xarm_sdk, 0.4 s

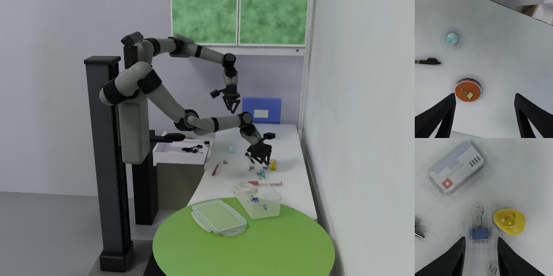R 565 90 26, 32 28 -90, 77 -63 8, 32. L 395 370 196, 1 0 -100, -33 94 0, 60. Camera 472 -1758 815, -9 94 -34, 100 9 0
right.set_servo_cartesian([565.4, 90.3, 26.4, 175.2, -25.1, 52.6])
right.set_gripper_position(306)
left.set_servo_cartesian([395.2, 369.6, 195.9, -180.0, 0.4, -160.9])
left.set_gripper_position(563)

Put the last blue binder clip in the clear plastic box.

right.set_servo_cartesian([565.9, 90.4, 20.2, 175.2, -25.1, 52.6])
right.set_gripper_position(296)
left.set_servo_cartesian([395.2, 369.5, 195.9, -180.0, 0.4, -160.9])
left.set_gripper_position(570)
